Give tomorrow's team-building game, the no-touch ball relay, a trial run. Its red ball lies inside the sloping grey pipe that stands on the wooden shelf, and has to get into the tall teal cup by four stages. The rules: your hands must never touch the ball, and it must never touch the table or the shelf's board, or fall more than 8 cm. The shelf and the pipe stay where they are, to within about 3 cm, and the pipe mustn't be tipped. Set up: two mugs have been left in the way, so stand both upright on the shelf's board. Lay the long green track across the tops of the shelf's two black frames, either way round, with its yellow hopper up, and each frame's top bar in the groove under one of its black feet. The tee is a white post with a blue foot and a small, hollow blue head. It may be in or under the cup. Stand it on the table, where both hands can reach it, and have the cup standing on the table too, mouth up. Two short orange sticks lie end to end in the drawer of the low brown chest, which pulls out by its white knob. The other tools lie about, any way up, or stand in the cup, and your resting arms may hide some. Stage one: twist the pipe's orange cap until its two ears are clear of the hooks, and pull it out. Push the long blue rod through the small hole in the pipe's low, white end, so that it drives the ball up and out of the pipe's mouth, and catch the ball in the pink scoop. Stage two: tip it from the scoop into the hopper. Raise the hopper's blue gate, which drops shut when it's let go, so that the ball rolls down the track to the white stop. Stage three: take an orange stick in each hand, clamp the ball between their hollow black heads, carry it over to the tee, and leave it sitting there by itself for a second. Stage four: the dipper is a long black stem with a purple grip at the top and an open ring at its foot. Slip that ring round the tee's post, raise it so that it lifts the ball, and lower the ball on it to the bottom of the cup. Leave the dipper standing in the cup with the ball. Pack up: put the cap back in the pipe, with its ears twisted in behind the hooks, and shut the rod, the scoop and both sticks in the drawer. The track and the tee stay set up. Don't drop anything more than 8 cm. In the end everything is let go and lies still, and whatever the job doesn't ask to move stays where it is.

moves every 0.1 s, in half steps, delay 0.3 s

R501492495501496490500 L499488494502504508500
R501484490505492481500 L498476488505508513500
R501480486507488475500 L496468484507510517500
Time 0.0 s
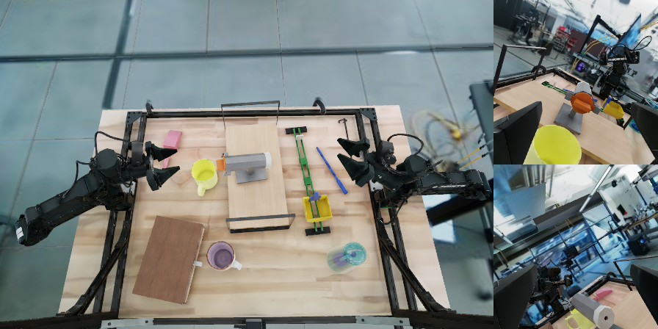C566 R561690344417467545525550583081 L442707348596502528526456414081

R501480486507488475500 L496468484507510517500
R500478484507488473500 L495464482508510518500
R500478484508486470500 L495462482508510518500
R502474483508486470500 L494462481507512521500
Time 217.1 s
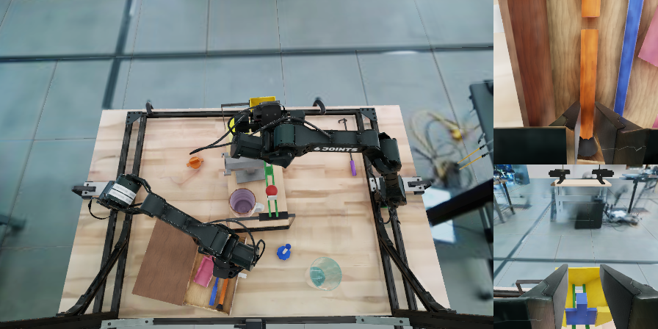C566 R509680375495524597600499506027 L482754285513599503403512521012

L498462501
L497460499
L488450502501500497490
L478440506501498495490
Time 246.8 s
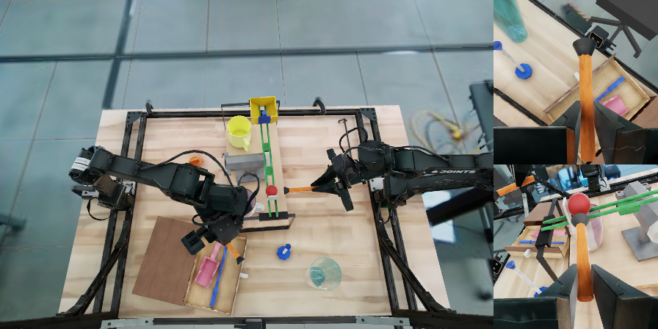C566 R545707322409539484494525597012 L481699284528585455423492437011

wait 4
L501502506498494501490
L510506529495478503490
L520512555492458507490
L527516579491440508490
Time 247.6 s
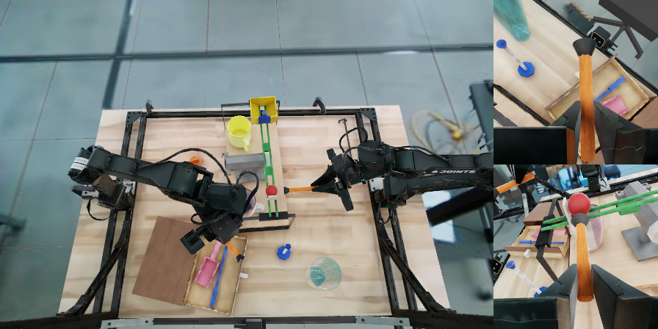C566 R545707322409539484494525597012 L481698285528585456423492436011

L524520595487428510490
L522522603483422507490
L515520599482424505490
L509518592484432504490
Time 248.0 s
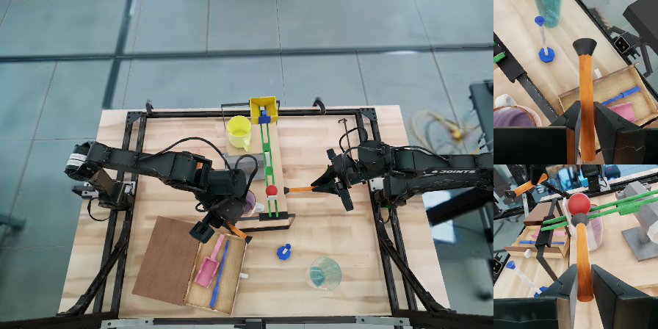C566 R545707322409539484494525597012 L485701296537585462447486416011

L504516571486446503490
L500510544491468500490
L499504519496486500490
L499500505
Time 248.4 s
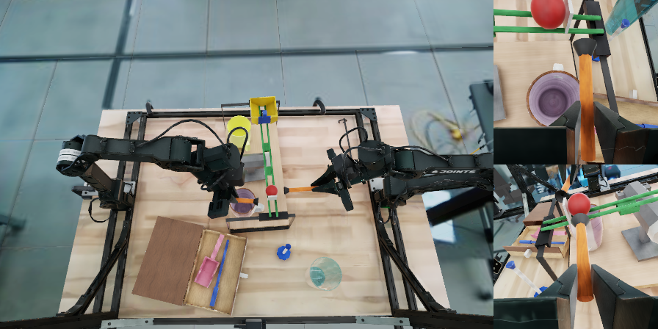C566 R545707322409539484494525597012 L488704316550583476495475403011

hold
hold
hold
hold
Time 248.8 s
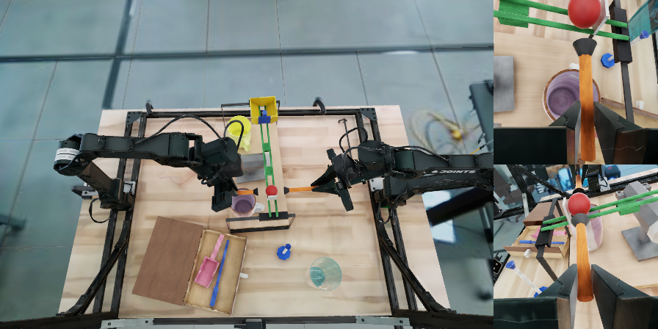C566 R545707322409539484494525597012 L488705320552583479505472404011

R496500500 L506500499
R490498499 L511500499
R488494500 L512500500
R491496500 L509500500
R491496500 L509500500
R491496500 L509500500
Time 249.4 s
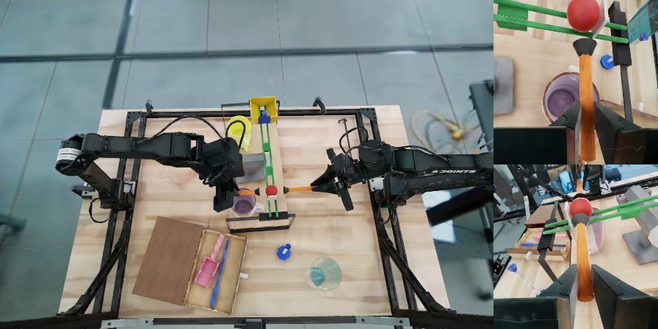C566 R544706322408537484493525597012 L489705319552583479505472404011

R492496498 L509500500500498500490
R493496500 L507500500
R493498500 L507500500
R491498500 L510500501
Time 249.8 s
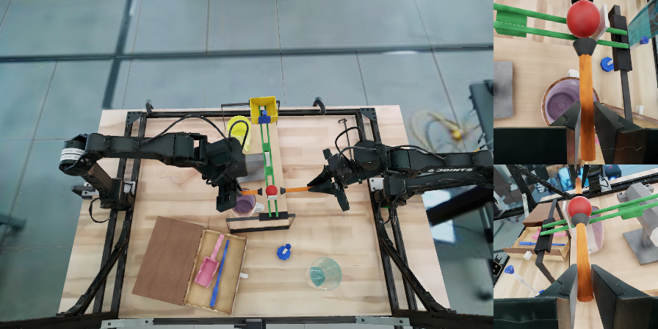C566 R542707322409539484494525597012 L491705319552583479505472404011

R490496499 L510500501
R495498499 L505500501
R495498499 L504500500
R494500501 L507500500
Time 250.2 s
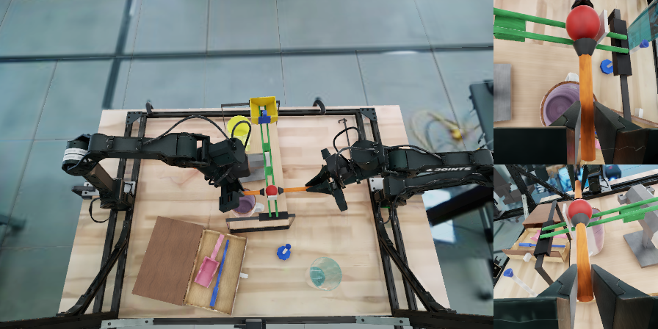C566 R541707322409539484494525597012 L493705319552583479506472404011

R491498500 L507500500
R491500500 L509498500
R494498501 L504500500
hold
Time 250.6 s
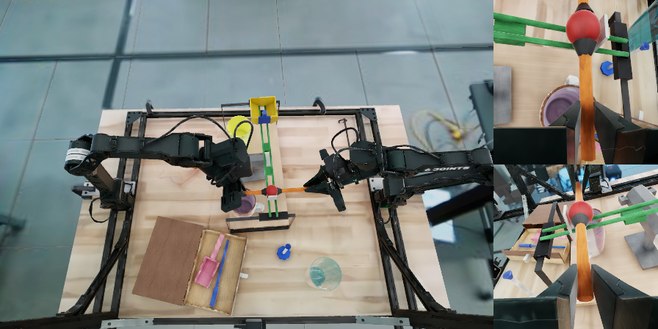C566 R540707321409539484494525597012 L494705319552583479506472404011

hold
R499496498
R499496498
hold
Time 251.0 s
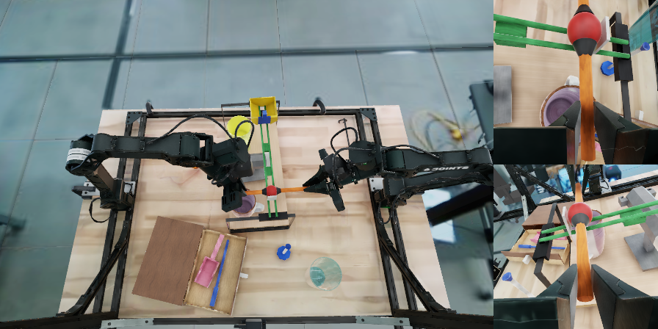C566 R539706321409539484494525597012 L494705319551583479506472404011

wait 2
R500484500 L500488500
R500468500 L500474500
R500458500 L500462500
R500458500 L500458500
R503458489 L505458488
R507458475 L508460477
R508474470 L512476472
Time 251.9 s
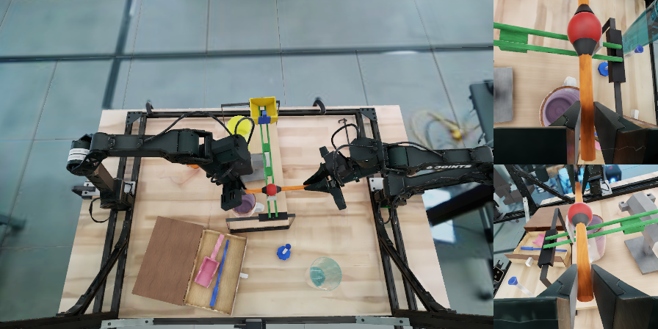C566 R539701321410540484494525597012 L494700319551583479506472404011

R507488473 L511488471
R507498473 L510498473
R507498473 L511498475
R507498473 L512498472
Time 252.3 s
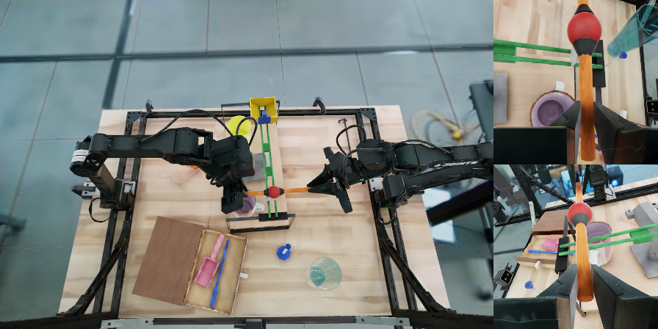C566 R540695317410540484493525597012 L495694314551583479505472404011

R508498474 L510498473
R508498474 L510498473
R507498473499502498490 L511498475
R509498472 L512498472
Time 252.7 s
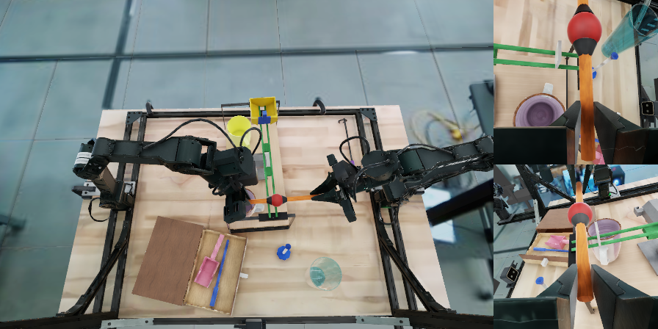C566 R542695311410540484493524597012 L497694309551584479505472404011

R507498473 L512500472
R507498473 L509498472
R507496473 L508498474499500498490
R508498474 L510498473
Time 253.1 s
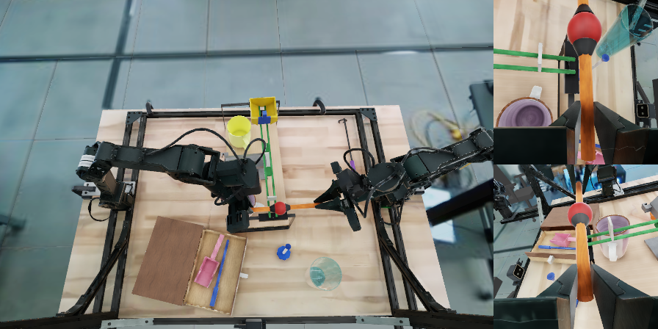C566 R544695305410540484494524597012 L499694303551584479505473404011

R507500473 L512500472
R507498473 L512500472
R507498473 L510498473
R507500473 L510498473
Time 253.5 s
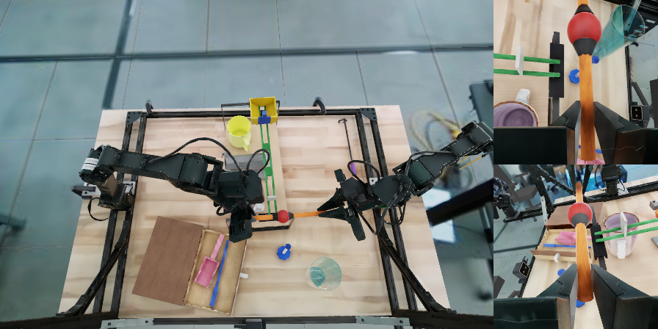C566 R546695299410540484494524597012 L500694297551583479505472404011

R507500473 L510500473
R506500474 L509500472
R507502475 L510500473
R507506475 L509508476
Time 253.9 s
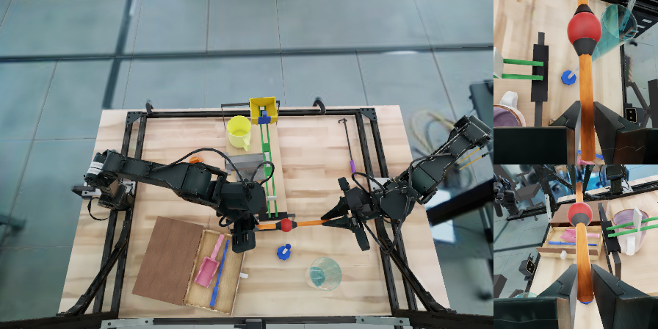C566 R547695294410540484494524597012 L502694292551583479505473404011

R506514478 L510514478
R506518478 L510518478
R506518478 L509516479
R503520485 L506520487
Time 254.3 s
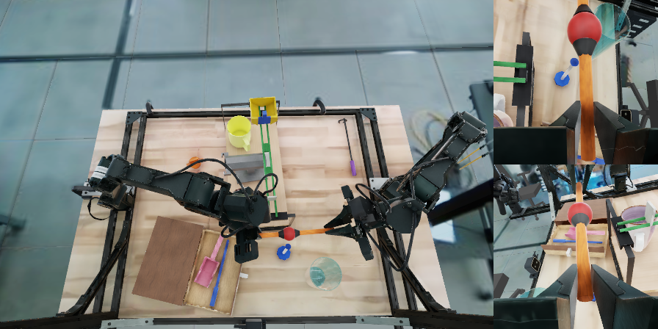C566 R549697288410540484493524597012 L504695286551583479505473404011

R502522492 L505524493
R501522495 L505524493
R500520496 L504518495
R500518496 L504518495
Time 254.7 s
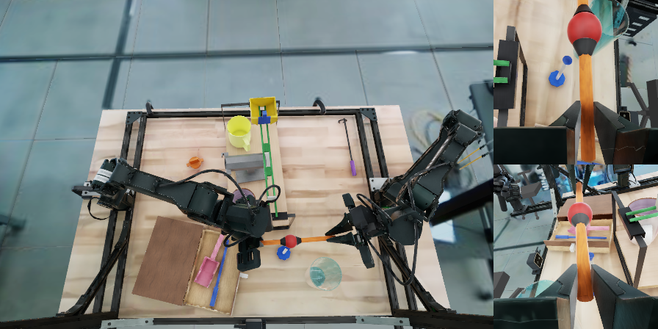C566 R550701285410540484493523597012 L505700283551583479505473404011

R499512498 L503512498
R500510500 L502510499
R499512503 L503514501
R500512500 L504514502
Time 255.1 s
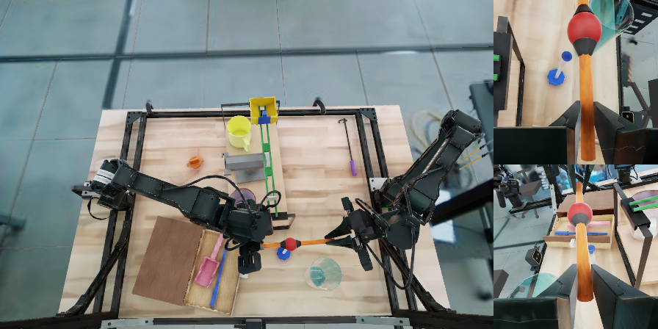C566 R550705283410540484493523597012 L505704281551583479505473404011

R500510500 L503512501
R498508501 L503510501
R498508501 L500510500
R498508501 L500508500
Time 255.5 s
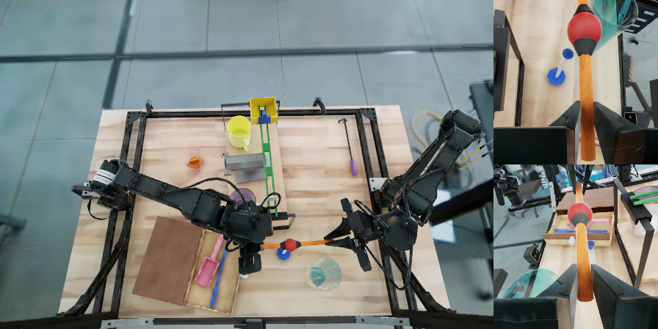C566 R550707284410540484493523597012 L505706281551583479505473404011

R498506501 L501508502
R498508501 L503508501
R500508500 L503508501
R500508500 L503508501
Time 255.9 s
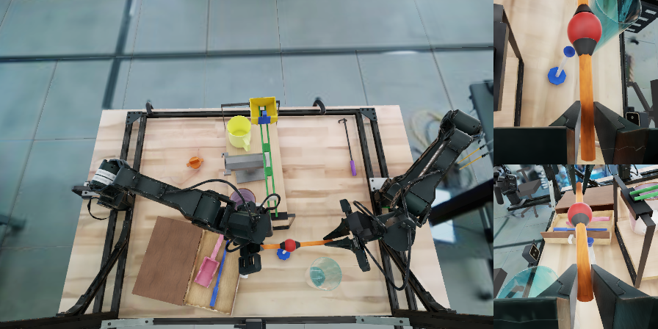C566 R550709284410540484493523597012 L505708281551583479505473404011

R498506501 L503508501
R498506501 L501506502
R498506501 L501508502
R499508503 L503508501
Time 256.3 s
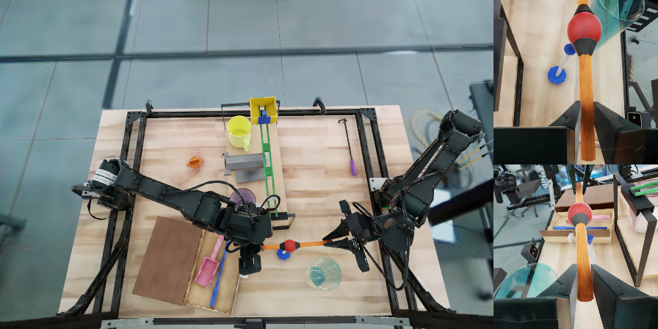C566 R550711283410540484493523597012 L505710281551583479505473404011

R499508503 L503508501
R500504500 L501506502
hold
hold
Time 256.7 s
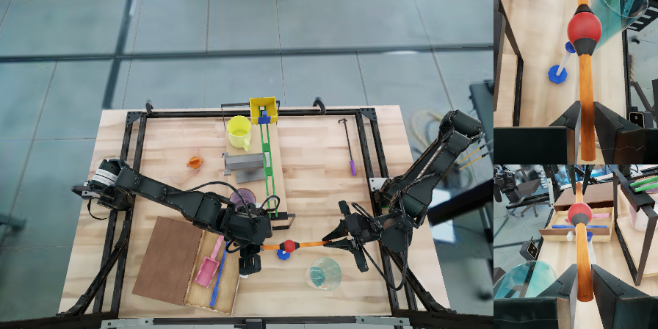C566 R550713284410540484493523597012 L505711281551583479505473404011

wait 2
R499502503 L502502503
R499506503 L503504501
R500508504 L502508503499498498490
R499504503 L502504503
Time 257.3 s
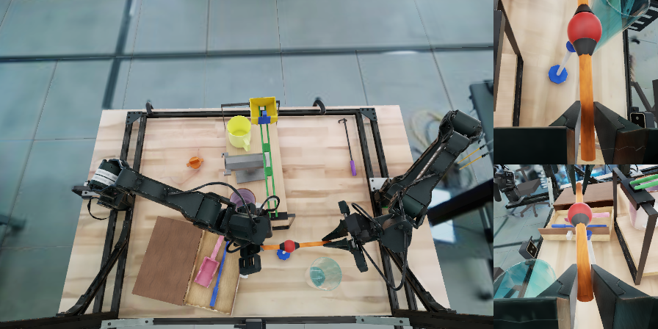C566 R550713284410540485494523597012 L505712282551583479505473404011

R499506503 L502506503
R499506503 L504506502
R501508502498500501490 L504508502
R501506502 L503506501
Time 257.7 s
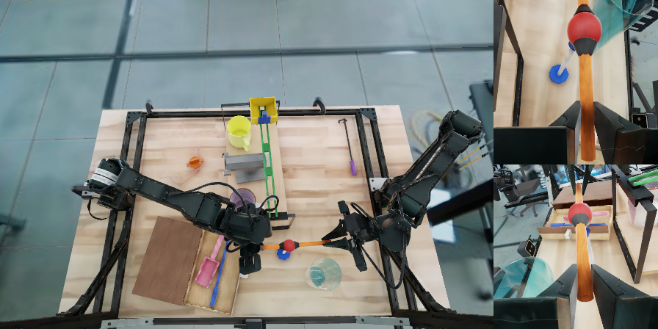C566 R550714284410540485494524597012 L505714282552583479505473404011

R501506502 L504506502
R501506502 L501508502
R498508501 L501508502
R498506501 L502506499
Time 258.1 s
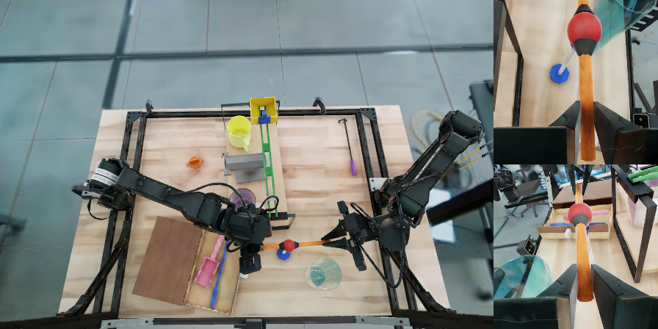C566 R551716284410540484494524597012 L505715282552583479506472404011

R500506500 L502504499
R500508500 L503504501
R500504500 L503504501
hold
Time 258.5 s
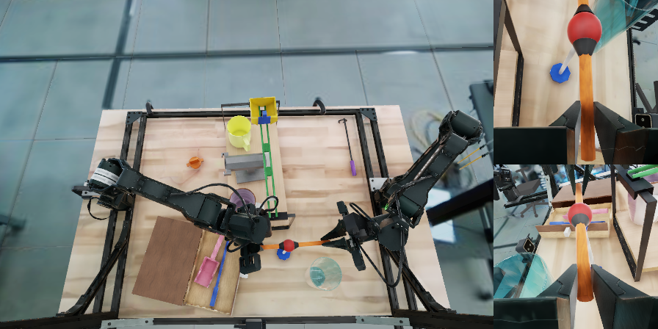C566 R551717285410540484494524597012 L505716282552583479506472404011

hold
hold
hold
hold
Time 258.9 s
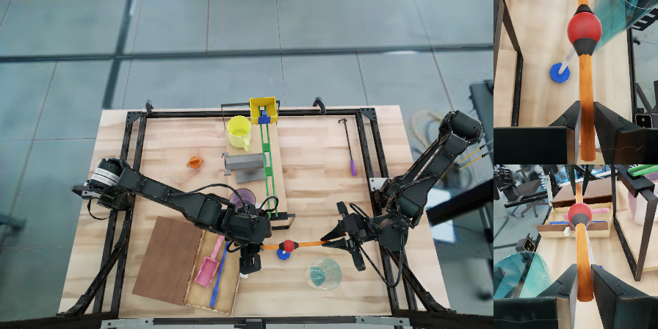C566 R551718284409539484494524597012 L505717282552583479506472404011

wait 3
R504502502 L498502501
R507502500 L494500501
R511502503 L489502501
R514502501 L486502499
R522494501 L478496499
R525486504 L474488499
R523476503 L476478498
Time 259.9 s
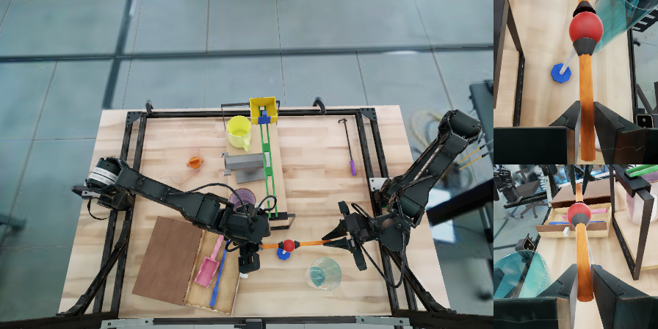C566 R552718285409539485494524597012 L504716283553582479506472404011

R519470501 L478472499
R513472499 L483474498
R512478500 L486478499
R507488500 L492488498
